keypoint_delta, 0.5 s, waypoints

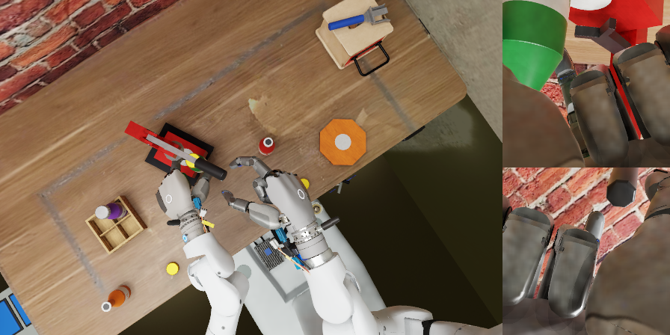R -32 640 23, -86 46 22, -27 -6 -96, 42, tips -69 -135 233, -66 -187 234, -33 -144 134, -12 -146 130, 7 -153 122. L -132 859 73, 24 83 51, -90 0 43, 41, tips -58 138 219, -58 192 221, -24 149 122, -4 151 119, 16 156 110. Camera 979, 1 100 7, 100 -1 0

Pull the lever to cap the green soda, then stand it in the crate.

R482504512502500505499499496t500500500i500500500 L477499514509501493486501505t500500500i500500500
